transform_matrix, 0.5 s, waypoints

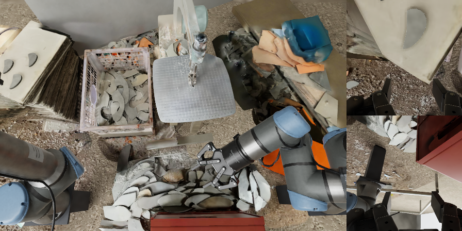R 60 -16 518, -33 66 -68, -85 -52 -10, 56. L 448 782 457, 0 -1 -100, 14 -99 1, 56. Camera 1 81 1151, 39 -3 -92, -3 -100 2
right matrix: 0.417 -0.848 -0.328 0.060 -0.544 -0.522 0.657 -0.016 -0.728 -0.095 -0.678 0.518; gripper: 0.056
left matrix: 0.990 0.141 -0.004 0.448 0.141 -0.990 -0.008 0.782 -0.005 0.007 -1.000 0.457; gripper: 0.056

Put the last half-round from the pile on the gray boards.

done
